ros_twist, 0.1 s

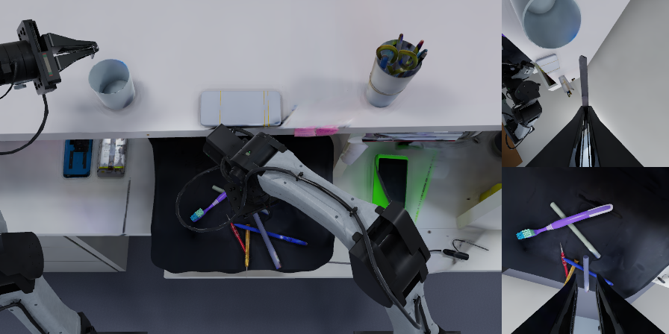R 281 -8 99, 0 0 -100, 40 -91 0, 27. L 450 260 387, 46 -81 -37, 84 26 48, 8. Camera -2 10 1049, 36 -1 -93, 0 -100 1

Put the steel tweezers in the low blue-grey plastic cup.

right_twist: {linear: {x: -0.007, y: -0.006, z: -0.013}, angular: {x: -0.02, y: 0.02, z: 0.00}}
right_gripper: {position: 0.027}
left_twist: {linear: {x: 0.014, y: 0.003, z: -0.014}, angular: {x: -0.04, y: 0.08, z: 0.01}}
left_gripper: {position: 0.004}
